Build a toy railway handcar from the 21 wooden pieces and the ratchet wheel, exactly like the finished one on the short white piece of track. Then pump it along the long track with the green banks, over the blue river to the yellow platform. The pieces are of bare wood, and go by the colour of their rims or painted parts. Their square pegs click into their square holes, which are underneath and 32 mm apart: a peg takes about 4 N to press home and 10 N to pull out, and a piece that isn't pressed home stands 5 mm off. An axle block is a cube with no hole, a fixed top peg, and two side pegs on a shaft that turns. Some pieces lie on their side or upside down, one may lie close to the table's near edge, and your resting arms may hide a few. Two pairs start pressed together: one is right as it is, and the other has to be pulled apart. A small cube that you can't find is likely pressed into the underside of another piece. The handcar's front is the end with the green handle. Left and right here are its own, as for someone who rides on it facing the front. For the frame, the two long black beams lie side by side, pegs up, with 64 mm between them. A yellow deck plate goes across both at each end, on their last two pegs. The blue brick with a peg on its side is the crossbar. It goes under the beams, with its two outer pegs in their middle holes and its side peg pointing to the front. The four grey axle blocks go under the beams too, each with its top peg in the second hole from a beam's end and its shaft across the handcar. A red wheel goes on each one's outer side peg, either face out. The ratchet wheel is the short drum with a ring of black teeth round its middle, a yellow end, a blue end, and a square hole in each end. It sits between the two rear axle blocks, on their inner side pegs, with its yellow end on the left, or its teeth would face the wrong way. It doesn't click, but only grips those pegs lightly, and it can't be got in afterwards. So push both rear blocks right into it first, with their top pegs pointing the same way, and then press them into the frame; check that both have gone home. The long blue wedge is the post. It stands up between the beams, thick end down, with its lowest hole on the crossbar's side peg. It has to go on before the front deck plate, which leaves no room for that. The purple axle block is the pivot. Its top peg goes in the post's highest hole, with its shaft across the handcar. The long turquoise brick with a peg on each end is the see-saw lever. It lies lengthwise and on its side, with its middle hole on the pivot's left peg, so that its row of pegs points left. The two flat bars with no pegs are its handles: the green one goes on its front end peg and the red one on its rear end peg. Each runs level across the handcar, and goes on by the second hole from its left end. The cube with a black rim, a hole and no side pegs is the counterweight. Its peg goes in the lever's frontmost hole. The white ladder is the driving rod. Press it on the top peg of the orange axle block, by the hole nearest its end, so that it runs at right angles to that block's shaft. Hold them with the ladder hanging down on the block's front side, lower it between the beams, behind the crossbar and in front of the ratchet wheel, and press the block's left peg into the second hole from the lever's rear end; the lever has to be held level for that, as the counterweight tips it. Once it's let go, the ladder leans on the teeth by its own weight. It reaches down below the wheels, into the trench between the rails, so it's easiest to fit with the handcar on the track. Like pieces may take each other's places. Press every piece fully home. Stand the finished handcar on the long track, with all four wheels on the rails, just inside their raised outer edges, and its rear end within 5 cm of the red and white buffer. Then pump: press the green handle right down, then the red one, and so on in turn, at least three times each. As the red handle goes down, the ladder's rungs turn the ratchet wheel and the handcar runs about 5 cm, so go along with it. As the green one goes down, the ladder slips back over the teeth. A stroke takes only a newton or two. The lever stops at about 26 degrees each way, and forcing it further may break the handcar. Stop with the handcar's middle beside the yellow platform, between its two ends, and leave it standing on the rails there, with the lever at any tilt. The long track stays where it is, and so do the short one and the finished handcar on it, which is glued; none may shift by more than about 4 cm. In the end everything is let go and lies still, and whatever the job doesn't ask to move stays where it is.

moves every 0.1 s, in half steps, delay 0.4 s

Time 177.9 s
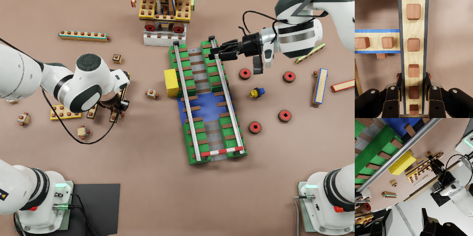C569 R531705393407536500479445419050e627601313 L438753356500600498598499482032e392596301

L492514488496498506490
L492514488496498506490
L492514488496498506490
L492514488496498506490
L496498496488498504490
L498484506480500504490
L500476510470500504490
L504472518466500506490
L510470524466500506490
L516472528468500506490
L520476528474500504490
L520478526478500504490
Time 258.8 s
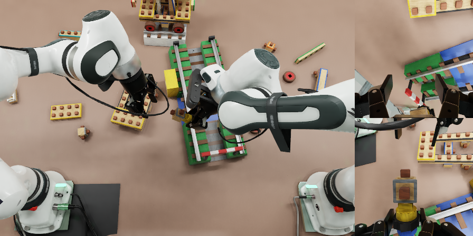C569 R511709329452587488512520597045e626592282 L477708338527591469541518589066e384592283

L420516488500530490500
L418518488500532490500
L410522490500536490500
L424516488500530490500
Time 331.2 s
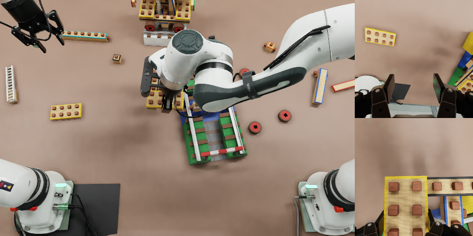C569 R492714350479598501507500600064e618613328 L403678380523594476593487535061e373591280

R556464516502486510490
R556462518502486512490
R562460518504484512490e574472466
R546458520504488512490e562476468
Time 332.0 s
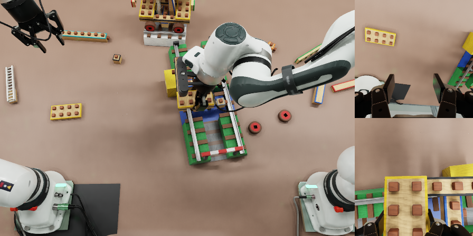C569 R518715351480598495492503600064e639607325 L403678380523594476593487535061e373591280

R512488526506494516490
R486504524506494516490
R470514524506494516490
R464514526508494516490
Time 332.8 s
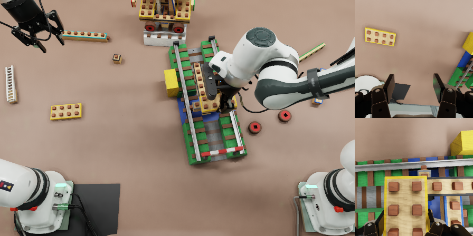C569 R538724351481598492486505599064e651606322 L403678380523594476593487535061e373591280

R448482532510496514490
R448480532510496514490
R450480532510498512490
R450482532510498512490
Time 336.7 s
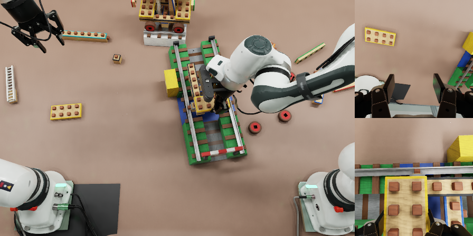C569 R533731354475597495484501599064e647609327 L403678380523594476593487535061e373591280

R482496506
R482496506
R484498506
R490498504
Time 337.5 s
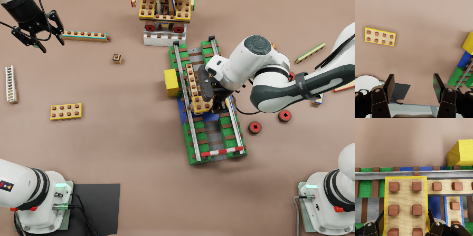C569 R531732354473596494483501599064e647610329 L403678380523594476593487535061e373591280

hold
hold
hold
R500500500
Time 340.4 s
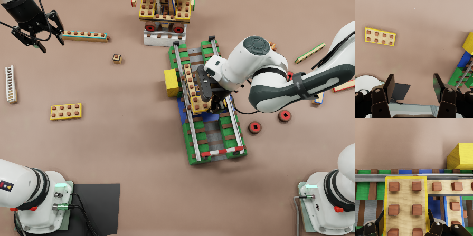C569 R529733355471596494481501598064e645611330 L403678380523594476593486535061e373591280

R508504498
R506500498
R506498498
R506496498
R506496498
R506496498
R506496498
R506496498
R506496498
R506496498
R506496498
R506496498
R506498498
hold
R498496500
R496498498
R494500496
R494500496
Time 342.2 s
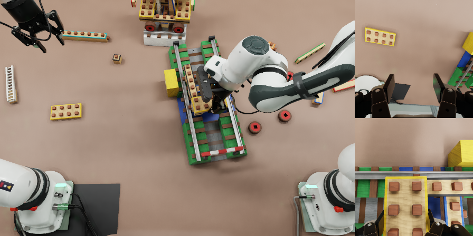C569 R530733355473596494481501598064e646611330 L403678380523594476593486535061e373591280

R494502496
R494502496
R494504496
R494504496
R494504496
R494504498
R494504498
R496504498
R496504500
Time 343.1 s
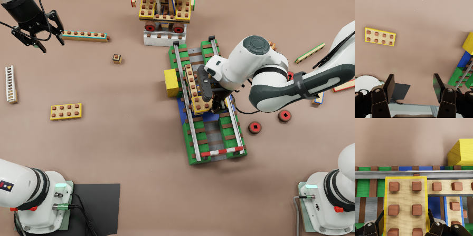C569 R531733355473596494482501598064e646611330 L403678380523594476593486535061e373591280

R498504500
R498504500
R498504498
R498504498
R500504498
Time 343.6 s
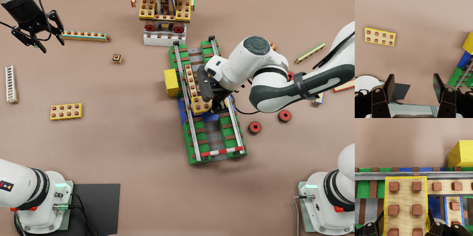C569 R530733355472596494482501598064e646611330 L403678380523594476593486535061e373591280

R500504498
R502504500
R502504500
R504502500
R504502500
R504502502
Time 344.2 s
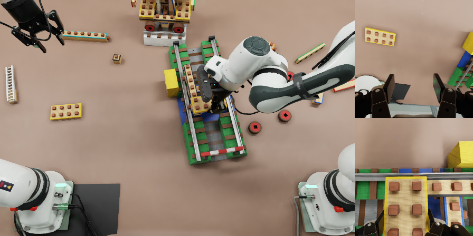C569 R530733355471596494482501598064e646611330 L403678380523594476593486535061e373591280

R504502502
R502500500500504498490
R502498498502506500490
hold
R502496498502504498490
R502494500
R502494500
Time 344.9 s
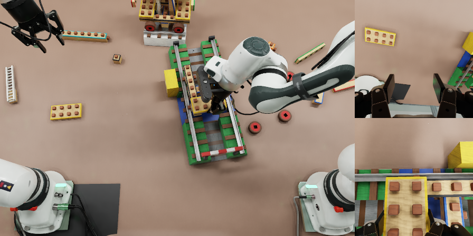C569 R529733354471596494483501598064e645611330 L403678380523594476593486535061e373591280

R502494500
R502494500
R502494500
R502494500
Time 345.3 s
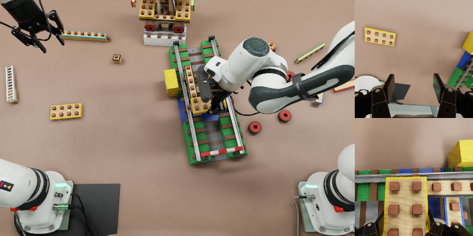C569 R529734354471596493484502599064e645611330 L403678380523594476593486535061e373591280

R502494500
R502496502504500500490
R504498504
R504498504502500502490
R502500506
R502500506500500506490
R502500506500500506490
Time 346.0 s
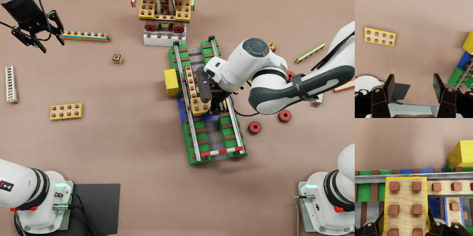C569 R529733354472596494485502599064e645611330 L403678380523594476593486535061e373591280

R502502508500500508490
R504502508500500508490
R502502508500500508490
R502502506
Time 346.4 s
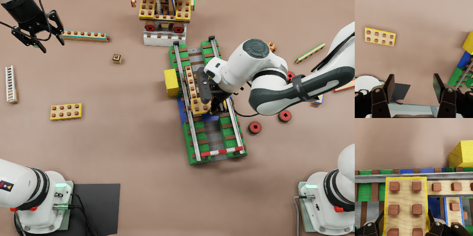C569 R529733353471596494484501599064e645610329 L403678380523594476593486535061e373591280

hold
hold
R496500498
R496500498
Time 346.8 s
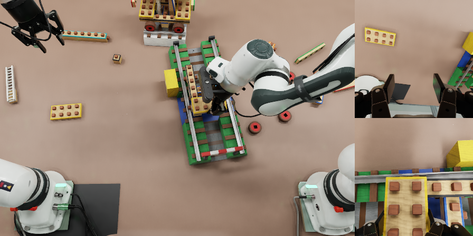C569 R530734354469595495486501599064e646610329 L403678380523594476593486535061e373591280

R496500498
R496500498
R496500498
R496500498
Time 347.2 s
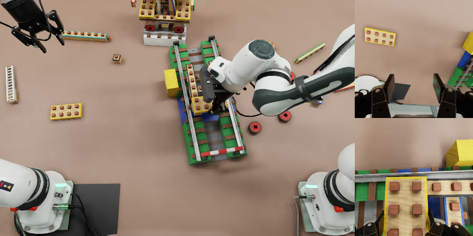C569 R530734354468595495485500599064e646610329 L403678380523594476593486535061e373591280

R496500498
R496500496
R496500498
hold
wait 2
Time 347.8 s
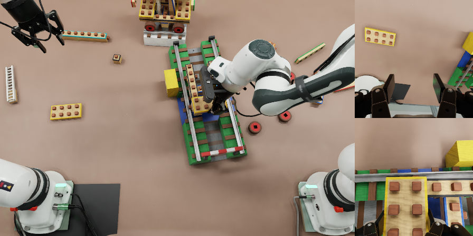C569 R530734354468595495485500599064e646610329 L403678380523594476593486535061e373591280

hold
hold
hold
R500502500
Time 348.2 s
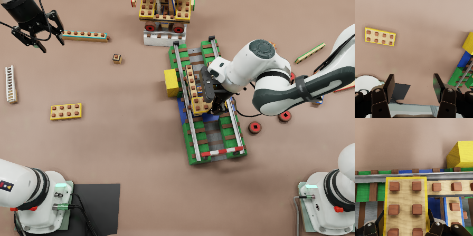C569 R530734354467594494485501599064e647611330 L403678380523594476593486535061e373591280

R502504500
R506512496498500498490
R512520494
R514526492496500496490
R516526490496500496490
R518530488494500494490
R522532486494500494490
R520532486496500494490
R520532486498500494490
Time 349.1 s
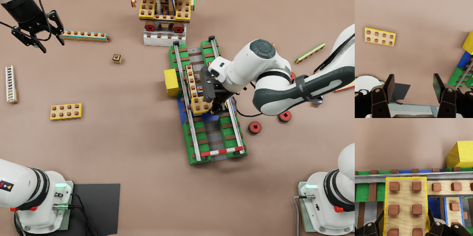C569 R530734354466594494485501599064e647612330 L403678380523594476593486535061e373591280

R520530486500500492490
R520530486500500492490
R520530486498502490490
R520530486496502490490
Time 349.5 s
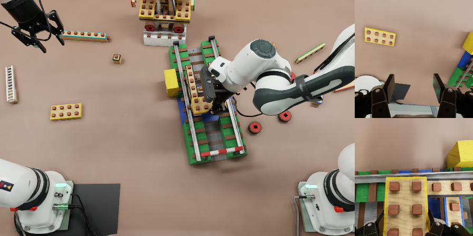C569 R530735354466594493485502599064e647612331 L403678380523594476593486535061e373591280

R520530486496502490490
R520530486496502492490
R516522490498502492490
R510512492498502494490
R510510492
R510510492
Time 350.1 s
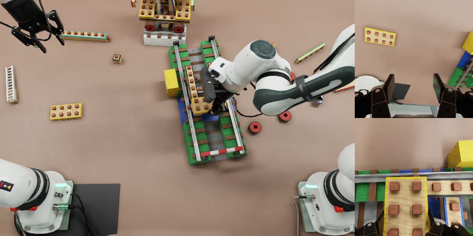C569 R530735354466594494484501599064e647612331 L403678380523594476593486535061e373591280

R510510492
R510510492
R510510492
R510510492
R510510492
R510510492
R510510492
R510510492
R510510492
R510510492
R510510492
R506506496500500496490
R504502498500500498490
R504502498500500498517
R504502498500500498517
R504502498500500498517
R502502498500500498511
hold
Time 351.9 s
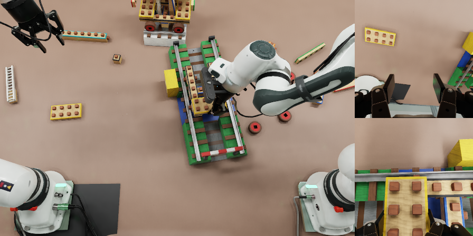C569 R530736354466594493484501599064e647612331 L403678380523594476593486535061e373591280

R498496498
R498496498
hold
hold
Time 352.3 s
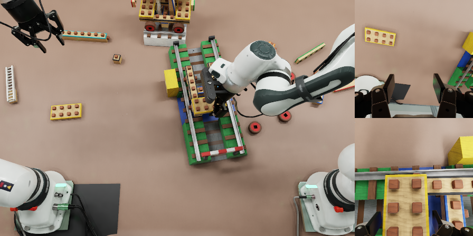C569 R531736354467594493485502599081e647612331 L403678380523594476593486535061e373591280

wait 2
R504480504 L546516496500502502494
R510462506 L592534494500506504494
R520442510 L634550488500506506495
R530430516 L656560486500508506500
R562432528496516500500 L660566486498506504500
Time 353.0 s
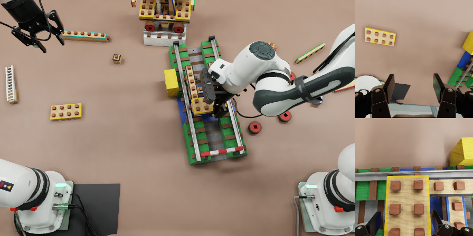C569 R531736353467594493484502599081e647612331 L403678380523594476593486535060e373591280

R590440538490528496500 L656568490496506504500
R622464548484552492500 L652568492496504504500
R640482556478570488500 L652566496496504504500
R636496554476586486494 L654564496496506504500
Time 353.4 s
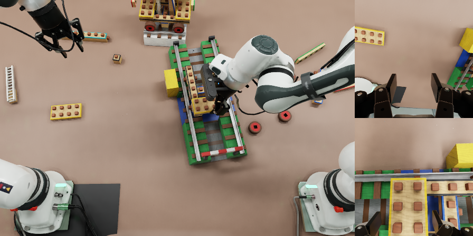C569 R532728354468594494485501599081e652611328 L420683378519596478594489531055e375591281

R626502550476592484494 L658560498496506504500
R610502546478596482495 L660560500496506504500
R602504546480598478500 L664560502494506504500
R598504548482600476500 L664562502494506506500
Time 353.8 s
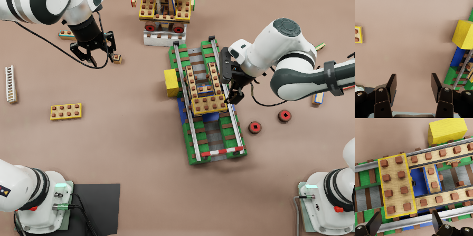C569 R548722362470595493508510599081e663608320 L442693374516596477596491527055e381592287

R598506550484600474500 L664564504494506506500
R600506550486600474500 L664566506496506508500
R600506552488600476500 L660568508498506508500
R600504552490600476500 L660568508498506510500
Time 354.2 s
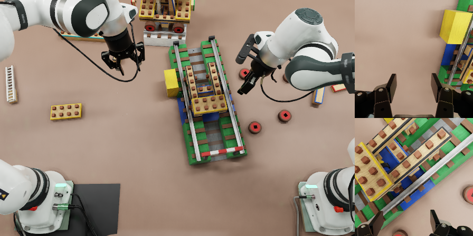C569 R564722369473596493552521583076e669605312 L464701371513596477597493523055e389594296

R600504554490600478500 L662570508498506510500
R600504554492600478500 L662570508500508510500
R600504556492602478500 L662572506498508510500
R602506560494602478500 L628584500498506508500
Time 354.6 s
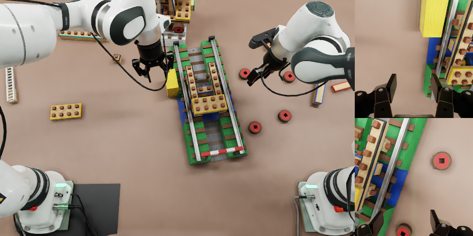C569 R577722375480598495586520546076e665600305 L487709368510596475598495520055e400600306

R604510564496602478500 L592594498498504508500
R612524570498602478500 L550574502498502508500
R618536574500602478500 L526546510
R602538574504580482500 L514520514
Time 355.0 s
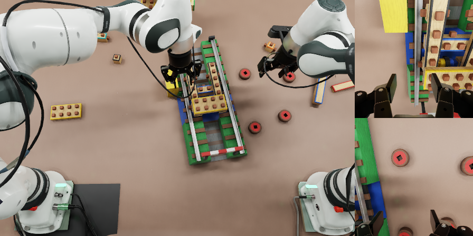C569 R591723380486599496599514498076e660597300 L509718367508597475599497517055e413611315

R584538570508558482500 L508506514
R564528564512536478500e472508534 L506504512
R578552566510536474500e554528570 L504506510
R592578564508540476500e626544600 L502508506
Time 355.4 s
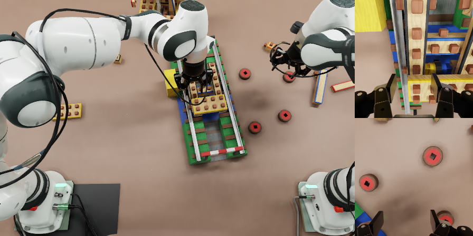C569 R605728385490599494587506451076e651595298 L517728365505596473599499515055e421619319

R604596568506550486500e682556623 L504510502
R598598568506550492500e714562629 L504510500
R586600568508546496500e730566631 L504506498
R568596562508538496500e736568627
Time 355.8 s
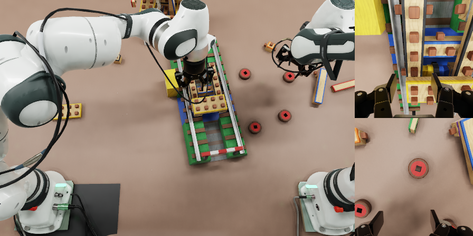C569 R612733389496600497577501436076e632594298 L518727366505597474599499516055e421619320

R550592556506528498500e736570619
R532568550506518498500e734562599 L496496500
R516536548506512498500e732552573 L496496502
R500506548508508498500e732540547 L496498500
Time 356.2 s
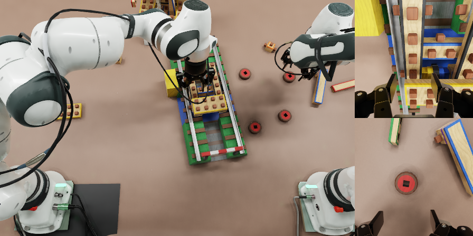C569 R620741392500600497568498427076e628597305 L518729366504596474599500516055e423621321

R492488548510506500500e734532531 L496498500
R494480546510506500500e736528525 L496498500
R498482542510504500500e738526523 L496498498
R500486534508504500500e738526525 L496498498
